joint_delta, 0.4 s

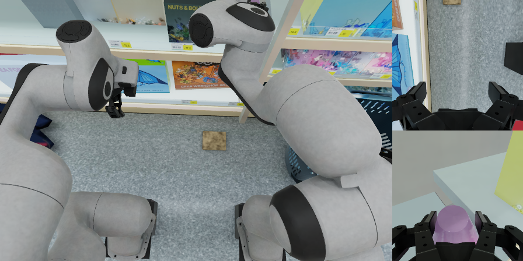R joints -9 -12 27 -124 -70 137 52, 617 -147 535, 76 -47 -45, -53 -85 0, 52. L joints 0 -41 1 -152 -1 113 45, 341 247 390, 3 -2 -100, -100 0 -3, 85. Camera -14 5 1114, 34 1 -94, 4 -100 1

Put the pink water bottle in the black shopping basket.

R507483502489523487490460
